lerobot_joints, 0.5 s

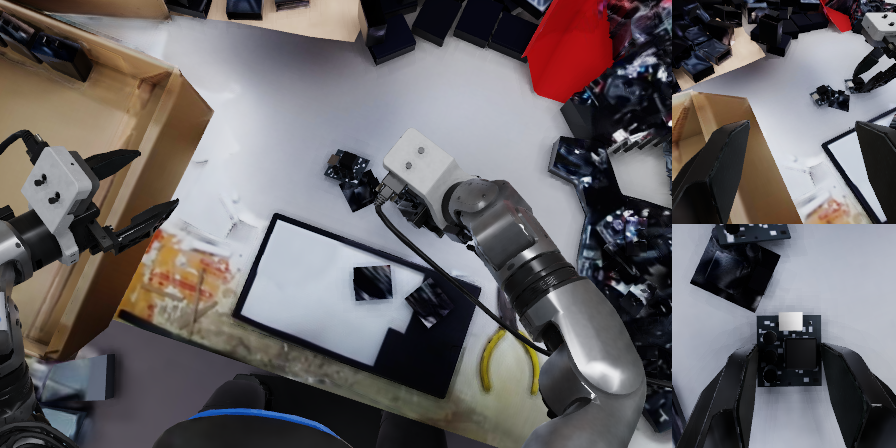R joints -59 -37 59 27 40 35 27, 330 -91 19, 26 41 -88, 84 -55 0, 35. L joints -12 39 28 -26 -17 56 -61, 281 172 176, 61 -68 -40, -70 -71 12, 60. Camera 129 -21 888, 18 2 -98, 10 -99 0
{"right_j1.pos": -58.6, "right_j2.pos": -37.1, "right_j3.pos": 59.0, "right_j4.pos": 26.6, "right_j5.pos": 39.8, "right_j6.pos": 35.4, "right_j7.pos": 26.5, "right_grip.pos": 42, "left_j1.pos": -12.4, "left_j2.pos": 39.1, "left_j3.pos": 27.6, "left_j4.pos": -26.3, "left_j5.pos": -17.4, "left_j6.pos": 56.0, "left_j7.pos": -61.3, "left_grip.pos": 73}

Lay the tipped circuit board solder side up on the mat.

{"right_j1.pos": -59.3, "right_j2.pos": -40.9, "right_j3.pos": 55.8, "right_j4.pos": 21.8, "right_j5.pos": 45.3, "right_j6.pos": 39.7, "right_j7.pos": 29.3, "right_grip.pos": 34, "left_j1.pos": -11.7, "left_j2.pos": 35.6, "left_j3.pos": 23.2, "left_j4.pos": -24.6, "left_j5.pos": -17.3, "left_j6.pos": 48.9, "left_j7.pos": -62.4, "left_grip.pos": 72}
